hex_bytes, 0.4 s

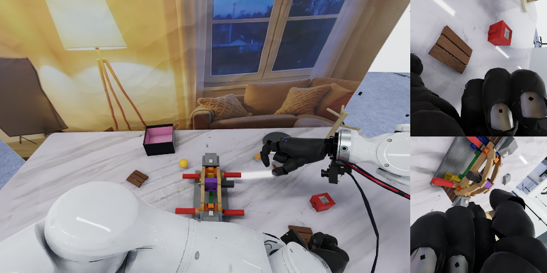R 166 384 278, -66 65 -37, 27 -26 -93, 20, tips -53 -115 189, -42 -143 198, -50 -116 104, -25 -109 113, -14 -106 107. L 281 552 144, 10 76 64, 99 -1 -14, 79, tips -49 91 213, -35 186 218, -23 116 122, -2 109 119, 11 106 112. Camera 619, -1 69 72, 100 2 0

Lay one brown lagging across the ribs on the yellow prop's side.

800800800800800800C2F8008008008008008008008008008008008008008008007F980C81E800800800239800800800800800800800800800800800800800800800
